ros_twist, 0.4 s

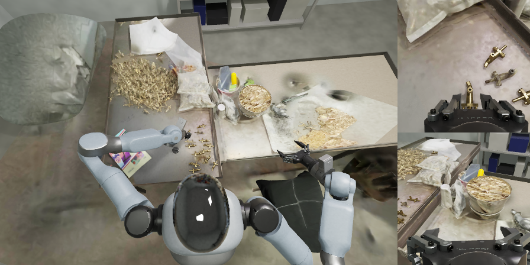R 305 -441 260, 75 33 -58, 41 -91 1, 103. L 491 59 36, 37 -21 -90, -51 -86 -1, 33. Camera 17 -1 1219, 37 -1 -93, -5 -100 -1

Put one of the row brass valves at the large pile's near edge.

right_twist: {linear: {x: 0.000, y: 0.000, z: 0.000}, angular: {x: 0.00, y: 0.00, z: 0.00}}
right_gripper: {position: 0.103}
left_twist: {linear: {x: 0.012, y: -0.008, z: -0.034}, angular: {x: 0.00, y: 0.01, z: 0.00}}
left_gripper: {position: 0.028}
